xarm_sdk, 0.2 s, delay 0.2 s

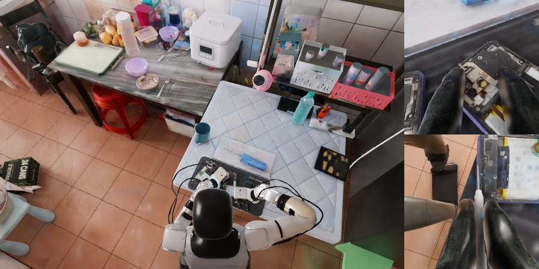R 199 -125 55, 6 53 -84, 100 -6 4, 7. L 338 -79 36, 55 -70 -46, -79 -61 0, 27. Camera -160 27 1158, 55 1 -83, -1 -100 -2
right.set_servo_cartesian([199.3, -125.0, 55.3, 177.3, -32.3, 88.1])
right.set_gripper_position(73)
left.set_servo_cartesian([338.5, -79.3, 35.8, 180.0, -62.8, -52.1])
left.set_gripper_position(275)

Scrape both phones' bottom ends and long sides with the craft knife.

right.set_servo_cartesian([198.1, -143.2, 54.0, 176.1, -31.7, 88.2])
right.set_gripper_position(0)
left.set_servo_cartesian([335.8, -76.4, 29.1, 179.0, -61.2, -50.7])
left.set_gripper_position(271)
